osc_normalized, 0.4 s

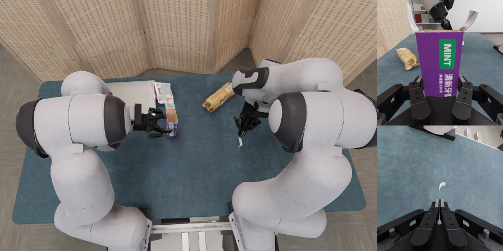R 337 -251 89, -53 27 -80, -1 95 33, 1. L 397 66 108, 1 -95 -33, -100 -1 -1, 53. Camera -44 -3 1078, 40 -2 -92, -7 -100 -1

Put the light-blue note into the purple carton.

[0.056, 0.224, 0.304, 0.237, -0.281, 0.244, 1.00, 0.000, 0.000, 0.000, 0.000, 0.000, 0.000, -0.25]
